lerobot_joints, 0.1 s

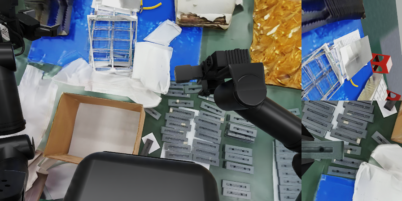R joints -46 -45 63 -119 34 52 99, 389 -158 192, -5 6 -100, 97 23 -3, 28. L joints -16 29 13 -97 -5 54 -53, 565 422 231, 74 -32 -59, -39 -92 0, 107. Camera 166 -3 876, 22 3 -98, 13 -99 0
{"right_j1.pos": -45.7, "right_j2.pos": -44.6, "right_j3.pos": 63.5, "right_j4.pos": -119.3, "right_j5.pos": 34.2, "right_j6.pos": 52.3, "right_j7.pos": 99.0, "right_grip.pos": 26, "left_j1.pos": -16.3, "left_j2.pos": 29.3, "left_j3.pos": 13.1, "left_j4.pos": -96.6, "left_j5.pos": -5.3, "left_j6.pos": 53.8, "left_j7.pos": -53.3, "left_grip.pos": 100}

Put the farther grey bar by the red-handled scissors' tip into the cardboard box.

{"right_j1.pos": -52.1, "right_j2.pos": -42.1, "right_j3.pos": 67.4, "right_j4.pos": -126.1, "right_j5.pos": 33.3, "right_j6.pos": 57.1, "right_j7.pos": 103.7, "right_grip.pos": 13, "left_j1.pos": -16.3, "left_j2.pos": 29.3, "left_j3.pos": 13.1, "left_j4.pos": -96.6, "left_j5.pos": -5.3, "left_j6.pos": 53.8, "left_j7.pos": -53.3, "left_grip.pos": 100}
